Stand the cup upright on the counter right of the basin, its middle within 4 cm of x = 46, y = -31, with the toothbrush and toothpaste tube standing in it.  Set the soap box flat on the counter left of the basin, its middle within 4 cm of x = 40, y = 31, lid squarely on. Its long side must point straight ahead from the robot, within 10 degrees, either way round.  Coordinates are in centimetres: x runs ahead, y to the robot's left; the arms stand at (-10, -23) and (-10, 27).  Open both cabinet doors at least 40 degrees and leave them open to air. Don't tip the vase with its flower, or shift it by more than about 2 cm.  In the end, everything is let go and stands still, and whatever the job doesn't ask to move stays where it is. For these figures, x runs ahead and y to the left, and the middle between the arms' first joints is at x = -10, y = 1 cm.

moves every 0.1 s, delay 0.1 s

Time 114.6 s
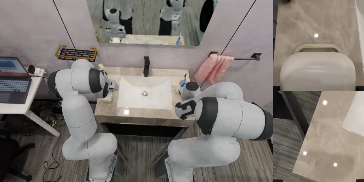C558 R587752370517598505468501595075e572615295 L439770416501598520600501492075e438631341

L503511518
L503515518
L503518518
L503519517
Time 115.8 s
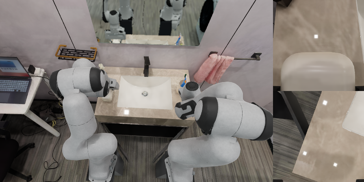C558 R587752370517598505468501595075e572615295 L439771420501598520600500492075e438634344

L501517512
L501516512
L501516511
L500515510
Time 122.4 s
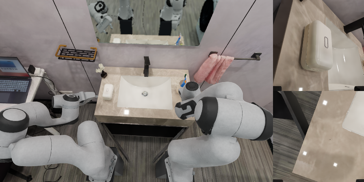C558 R587752370517598505468501595075e572615295 L419760392568561541568426497076e377647291

hold
hold
hold
hold
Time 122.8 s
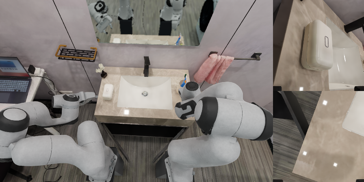C558 R587752370517598505468501595075e572615295 L419760391568562540568427497076e378646291

hold
hold
hold
hold
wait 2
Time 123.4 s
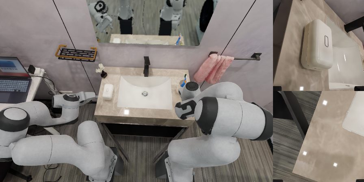C558 R587752370517598505468501595075e572615295 L419760391568562540568427497076e378646291

done
